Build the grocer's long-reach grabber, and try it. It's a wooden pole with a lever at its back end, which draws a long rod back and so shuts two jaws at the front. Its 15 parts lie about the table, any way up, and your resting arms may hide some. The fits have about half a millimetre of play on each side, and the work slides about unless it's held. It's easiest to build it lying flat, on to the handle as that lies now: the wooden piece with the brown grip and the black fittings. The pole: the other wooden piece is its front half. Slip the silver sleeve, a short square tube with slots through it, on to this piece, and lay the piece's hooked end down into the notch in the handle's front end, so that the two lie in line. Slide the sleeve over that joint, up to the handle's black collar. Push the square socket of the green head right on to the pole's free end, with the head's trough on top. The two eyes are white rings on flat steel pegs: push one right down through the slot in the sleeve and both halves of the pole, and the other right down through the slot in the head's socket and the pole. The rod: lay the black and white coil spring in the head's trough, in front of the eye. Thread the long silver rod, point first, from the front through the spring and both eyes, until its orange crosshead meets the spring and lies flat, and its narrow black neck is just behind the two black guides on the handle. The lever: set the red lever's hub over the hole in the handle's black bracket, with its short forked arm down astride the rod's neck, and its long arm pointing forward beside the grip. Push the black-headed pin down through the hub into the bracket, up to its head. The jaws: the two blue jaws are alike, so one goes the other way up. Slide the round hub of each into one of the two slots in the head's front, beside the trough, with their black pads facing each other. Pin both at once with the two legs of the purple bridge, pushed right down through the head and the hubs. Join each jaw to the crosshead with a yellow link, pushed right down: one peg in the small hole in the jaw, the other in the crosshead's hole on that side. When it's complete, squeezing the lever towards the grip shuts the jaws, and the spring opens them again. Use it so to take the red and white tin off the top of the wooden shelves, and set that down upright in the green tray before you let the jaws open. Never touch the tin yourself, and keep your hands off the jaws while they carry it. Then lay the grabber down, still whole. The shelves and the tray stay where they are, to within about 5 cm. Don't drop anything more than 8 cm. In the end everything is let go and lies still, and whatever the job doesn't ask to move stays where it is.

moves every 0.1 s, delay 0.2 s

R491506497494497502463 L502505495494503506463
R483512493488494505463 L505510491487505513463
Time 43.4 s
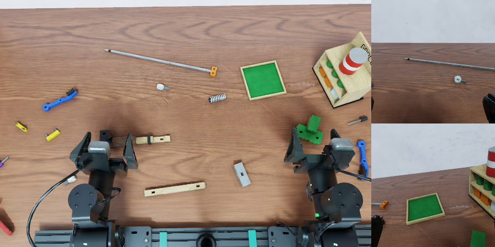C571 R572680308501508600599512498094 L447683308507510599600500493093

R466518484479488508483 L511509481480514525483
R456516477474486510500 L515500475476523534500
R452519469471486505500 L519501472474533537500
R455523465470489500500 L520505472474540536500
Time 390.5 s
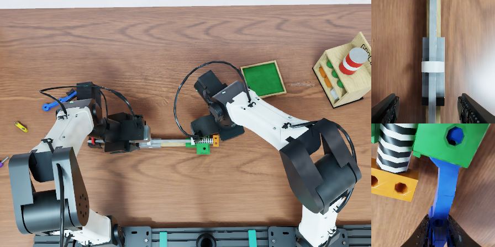C571 R523720323506599512467491594014 L459716314550586504498505400049

R501502498 L499509494
R502501498 L500513495
R502501498 L502518495
R501502498 L503520493497500501500
R501502498 L504519490496500501500
R501502498 L504516490495499501500
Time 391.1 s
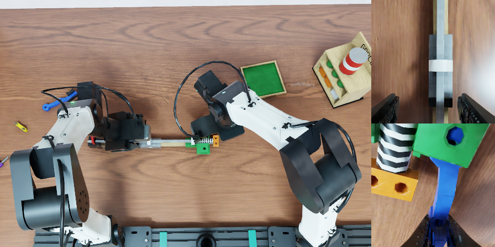C571 R523720323506599511467491594014 L460718316550586506497508400049

R501501498 L503515490495499501500
R501502498 L503515490495499500500
R501501498 L503516489496499500500
R501501498 L503514489496499500500
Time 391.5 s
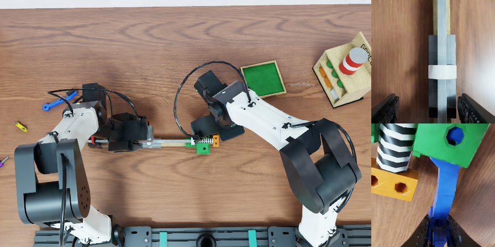C571 R523720323506599511467491594015 L461721316549587505497508400049

R501501498 L503512489495499500500
R501501498 L502509489495499500500
R501501498 L501508489496499500500
R501501498 L501507490496499500500
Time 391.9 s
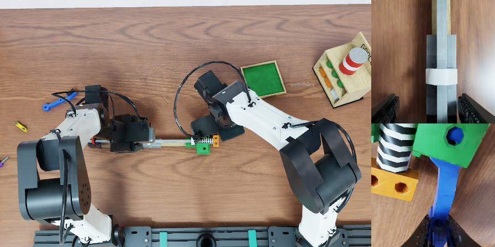C571 R523720323506599511467491594015 L461723316549587505497507400049

R501501498 L501507490496499500500
R501502498 L501507490496499500500
R501502498 L501507490496499500500
R501501498 L501507490496499500500
R501501498 L501507490496499500500
R501502498 L501507490496499500500
R501502498 L500505492497500500500
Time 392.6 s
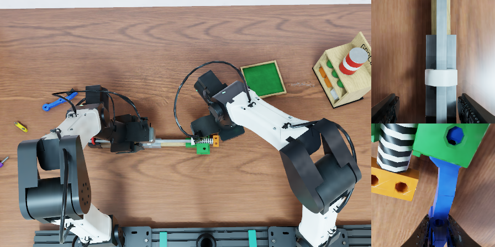C571 R523720322506599511467491594015 L461724316549587505497507400049

R501502498 L500503495
R501502498 L500502497
R501502498 L500501498
R501501498 L500501498
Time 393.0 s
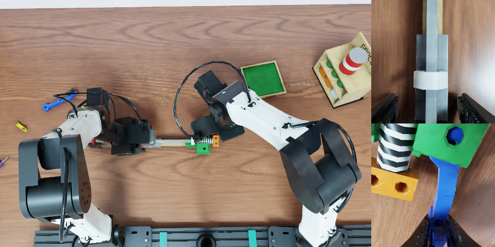C571 R523720322506599511467491594015 L461725314549587503498505400049

L500501498
L500501498
L500501498
L500501498
